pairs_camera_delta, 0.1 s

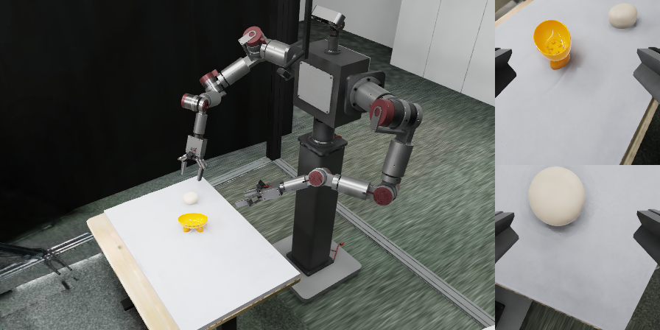R -266 61 2116, -20 94 28, -86 -30 41, 82. L -32 143 1889, -85 27 45, 34 -39 86, 82. Camera 1346, 0 -83 -56

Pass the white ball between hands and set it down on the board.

R: position x=+2 y=+23 z=-17 rotation rx=-1.2 ry=+0.5 rz=-0.7 | L: position x=-27 y=-8 z=+25 rotation rx=+1.7 ry=-1.1 rz=+4.2
